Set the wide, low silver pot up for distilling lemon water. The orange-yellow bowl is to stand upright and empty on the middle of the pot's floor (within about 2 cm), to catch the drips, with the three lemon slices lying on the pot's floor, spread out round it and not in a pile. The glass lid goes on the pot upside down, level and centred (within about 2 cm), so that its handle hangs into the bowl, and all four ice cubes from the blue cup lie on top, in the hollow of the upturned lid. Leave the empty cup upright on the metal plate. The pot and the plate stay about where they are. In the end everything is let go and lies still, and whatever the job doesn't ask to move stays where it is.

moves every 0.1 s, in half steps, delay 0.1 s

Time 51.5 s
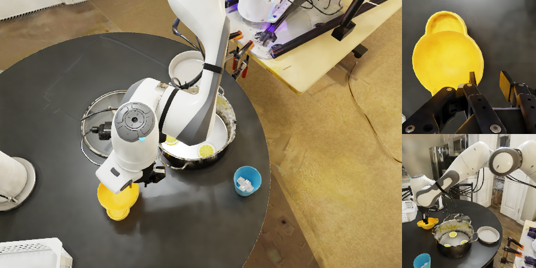C564 R459706311483598499598517509036e520598412

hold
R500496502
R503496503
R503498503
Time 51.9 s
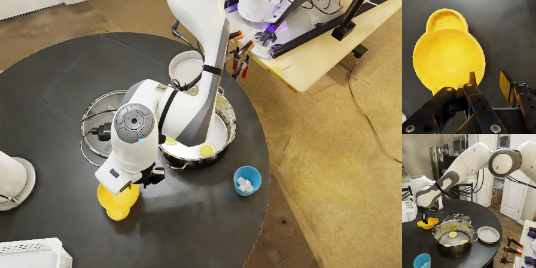C564 R459706311483598499598517509036e520598412

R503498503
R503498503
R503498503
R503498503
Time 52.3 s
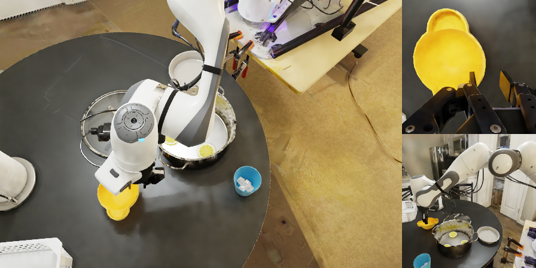C564 R459706311483598499598517509036e520599412

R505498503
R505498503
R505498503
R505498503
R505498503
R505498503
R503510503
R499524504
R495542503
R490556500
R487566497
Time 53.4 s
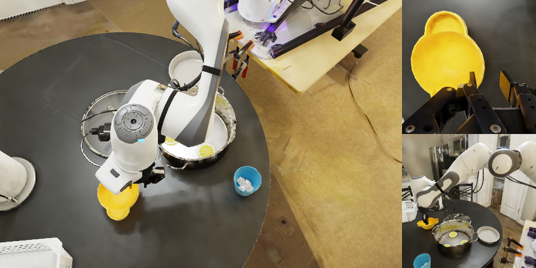C564 R459709312484599500598516509036e519600412

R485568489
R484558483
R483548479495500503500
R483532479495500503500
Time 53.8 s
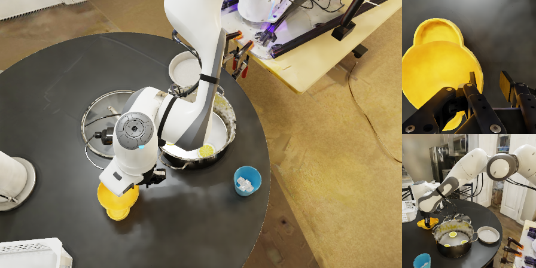C564 R459717314484599501598515509036e518603411

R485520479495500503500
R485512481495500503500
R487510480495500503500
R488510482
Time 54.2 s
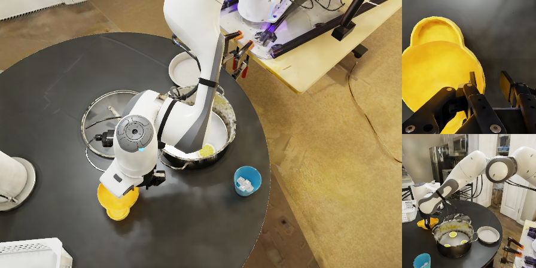C564 R458718313484599500598516509036e518605411

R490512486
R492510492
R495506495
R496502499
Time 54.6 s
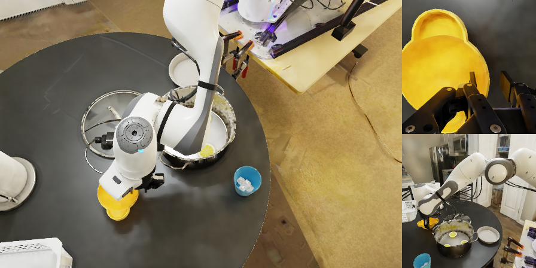C564 R457720311483599498598517509036e518607410

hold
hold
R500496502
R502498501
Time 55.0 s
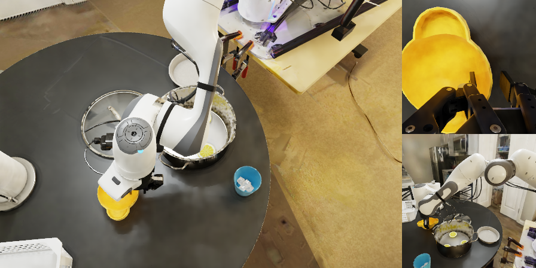C564 R457720311483599498598517509036e518608410

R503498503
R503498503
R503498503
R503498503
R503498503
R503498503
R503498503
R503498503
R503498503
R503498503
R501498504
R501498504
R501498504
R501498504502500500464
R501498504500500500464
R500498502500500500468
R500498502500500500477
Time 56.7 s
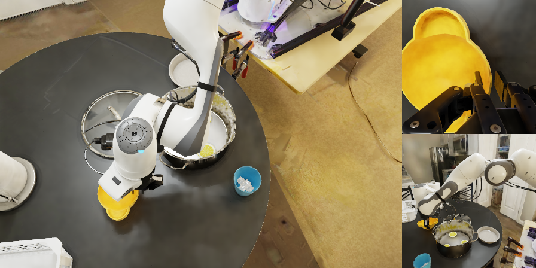C564 R457720311483599498598517509013e518608410

R500500500500500500487
R500500500500500500495
R500500498500500500495
R500500498500500500495
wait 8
R500484498
R500470498
R508432506500504500495
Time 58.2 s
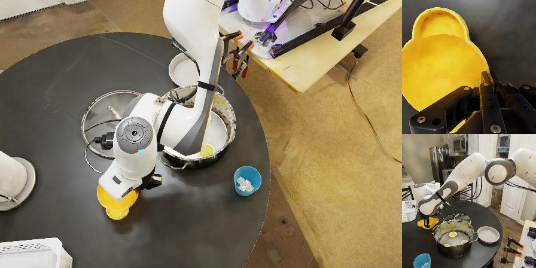C564 R457719311483599498598517509005e518606411

R519398518501508498495
R549368548501518496495
R575352573502528491495
R605360604502536489495
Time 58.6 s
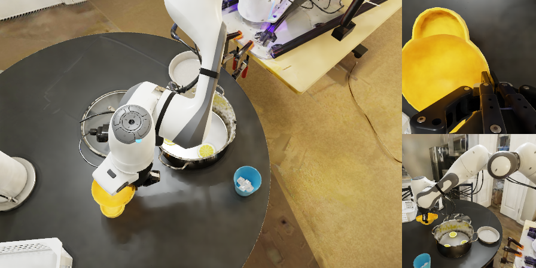C564 R458706311482598497598518505005e520598413

R625374626501542487495
R643408649501544487495
R652438661503544487495
R658468668502542489495
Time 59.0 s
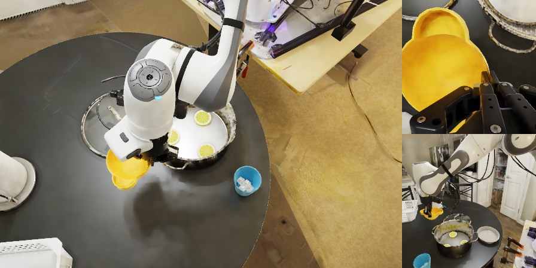C564 R476686326487599501598513484005e530574425

R657486664498542490495
R645512650496538493495
R632528637494536493495
R598562600495526495495
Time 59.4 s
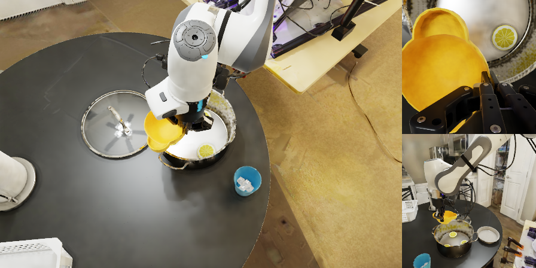C564 R497686346492600505594509466005e538560437

R570590568495520497495
R539606534495512497495
R521614509496508499495
R507600494496504499495
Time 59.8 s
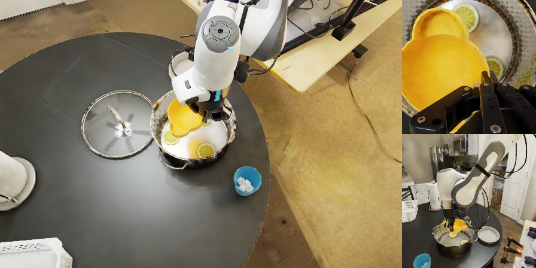C564 R506699356494600505591508460005e541559438

R501586487
R500570484
R500560482
R499548480
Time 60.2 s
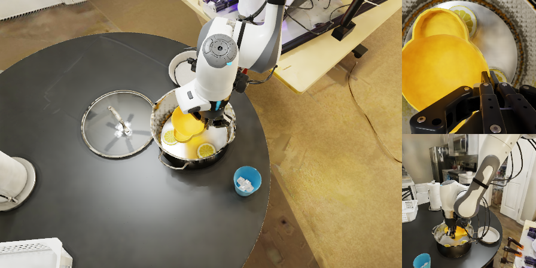C564 R507710357495600505591507460005e539563433

R497542478
R497530478
R495520479
R495514481
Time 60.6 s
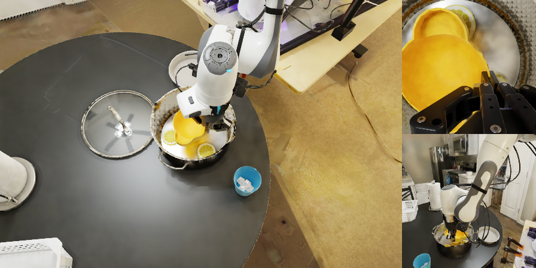C564 R508715357495600505591507459005e538565430

R495510481
R496508482
R496508484
R498508490
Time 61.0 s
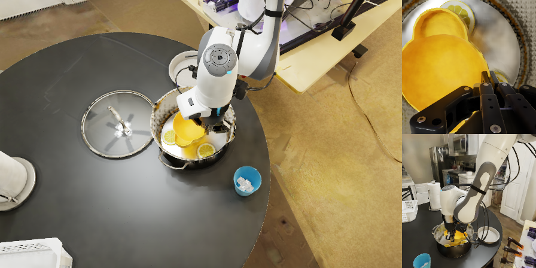C564 R507715355494600503591507459005e538566429

R497506495
hold
hold
R499496502
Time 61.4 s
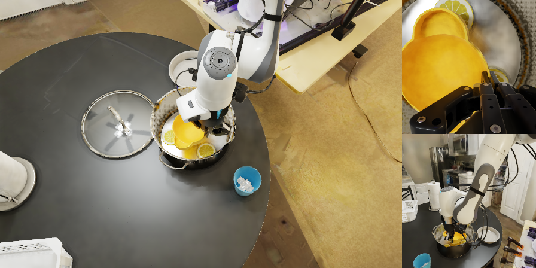C564 R507716354494600503591507458005e537567428

R500496502
R500496502
R500496502
R500496502
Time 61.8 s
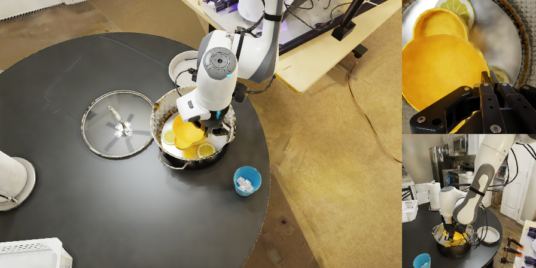C564 R507716354494600503591507459005e537567428

R500496502
R500496502
R500496502
R500496502
R500496502
R500496502
R501498504
R501498504
R501500504
R501500504
R501500504500502500525
R501500504500502500525
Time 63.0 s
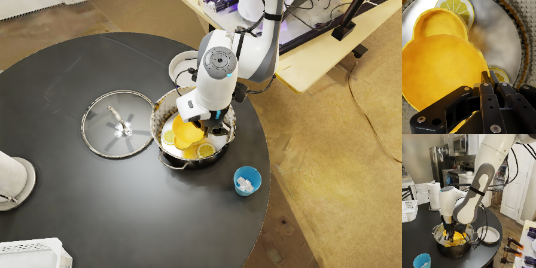C564 R507716354494600503591507459007e537567428

R501500504500500500523
R501500504500500500514
R501500504500500500505
hold
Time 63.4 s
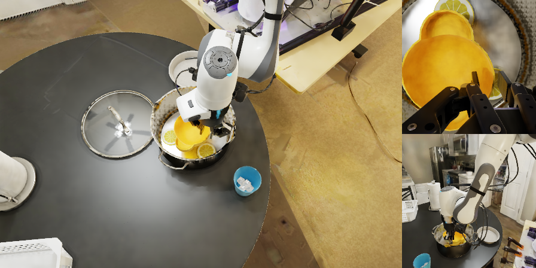C564 R507716354494600503591507458030e537567428

hold
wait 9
R496488501
R493474504
R478434509
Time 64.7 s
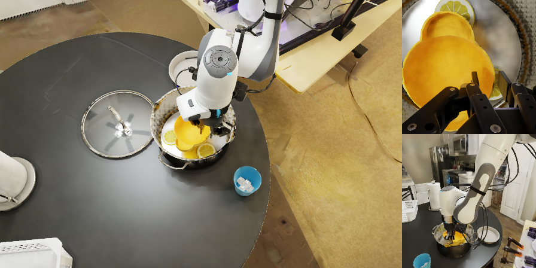C564 R506715354494600503590507458031e538565430

R467398518502498500500
R434374532503482497500
R407364543505464497500
R372392551506440492500
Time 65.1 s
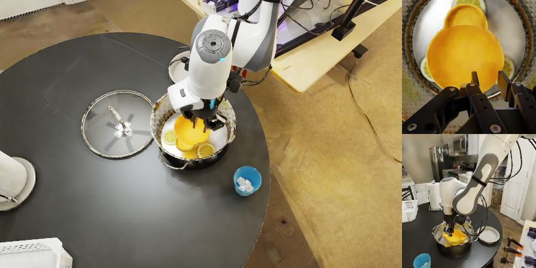C564 R497700355492600501592508463031e537561437

R353428554506424490500
R341466548505414486508
R336490537505410486508
R338512527505406485512
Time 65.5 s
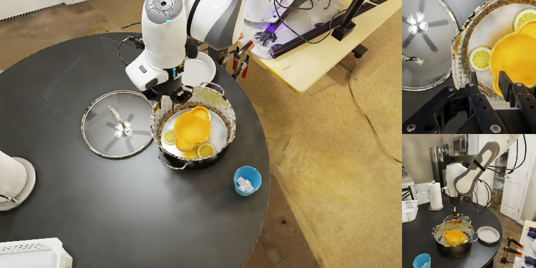C564 R472689366492600501600508500039e532558445

R337530514505404485506
R353550504505410485500
R366566497503418485500
R394572488501432485500
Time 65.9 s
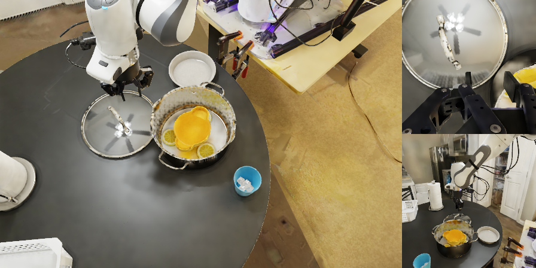C564 R448692373494600502590505543045e521563444

R416570483499442486500
R443556479499458486500
R462542478497468486500
R482526476497480488500
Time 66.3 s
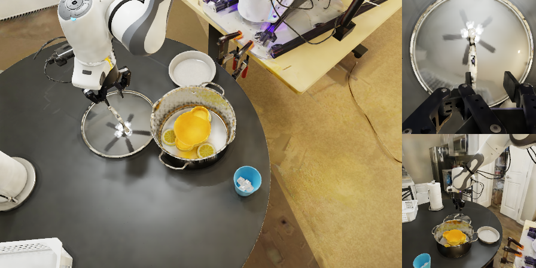C564 R436700374496600502578502562045e512569441

R492516477498486490500
R501510479498492490500
R504508481498494490500
R504508483498494490500
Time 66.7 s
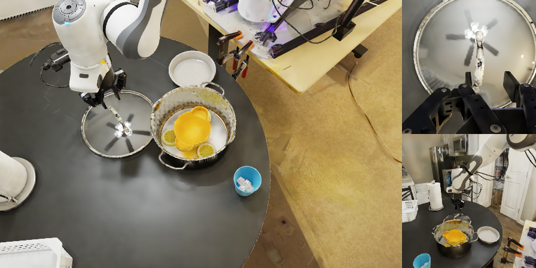C564 R435701373496600501576502565045e510572441

R505508485498494490500
R503508485498496492500
R500508490499498494500
R499506494
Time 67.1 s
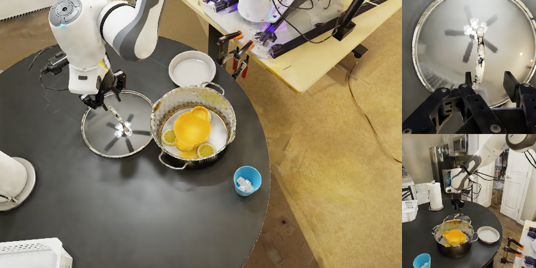C564 R435701372499600501574500567045e509572440

R499504496
R502500500
hold
R502496501
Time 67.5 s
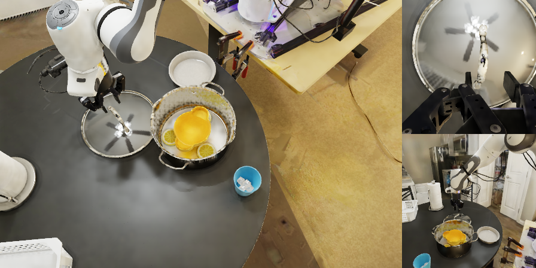C564 R435702371500600500574499567045e508574440

R502496501
R503496503
R503496503
R503496503
R503496503
R503496503
R503496503
R503496503
R503498503
R503498503
R503500503
R503500503
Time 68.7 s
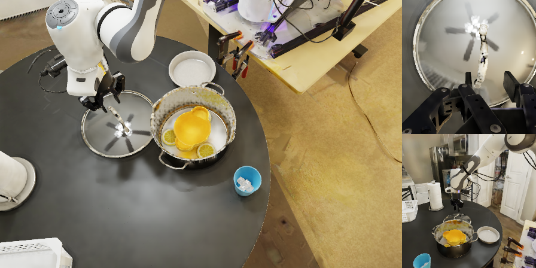C564 R435702371500600500574499567045e508573440

hold
hold
hold
hold
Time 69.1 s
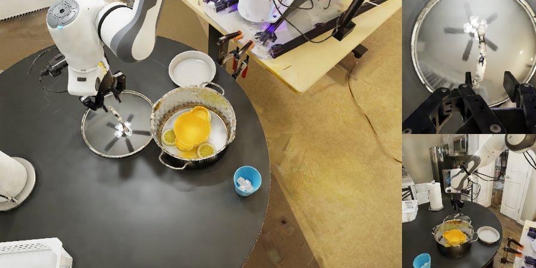C564 R436702371501600501574499567045e508573440

hold
R498516499
R498530499
R498550499
R495566495
R490576492
R487578491
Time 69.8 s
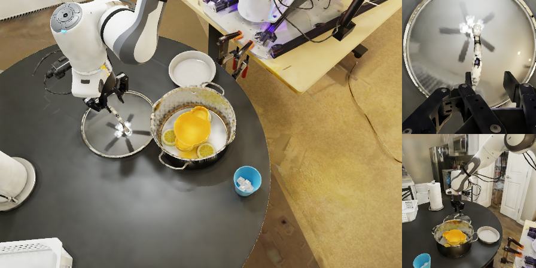C564 R437707373502600502574497567045e507575439

R485568489
R483558488
R480540486
R480526484497500505500
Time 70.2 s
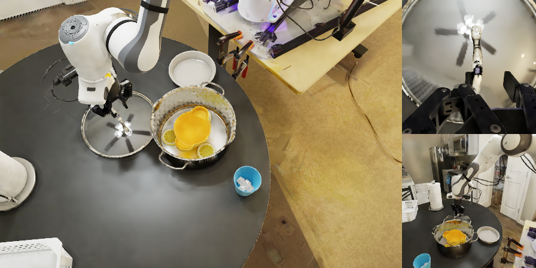C564 R438715373503600501574497567045e505578438

R480516484497500505500
R480514484497500505500
R480514484
R480514484
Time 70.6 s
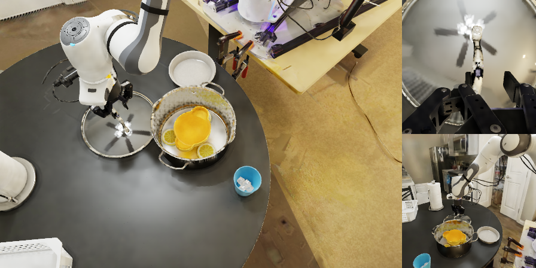C564 R438715373502600501574498567045e505579437

R483514488
R487512491
R490508494
R495504497
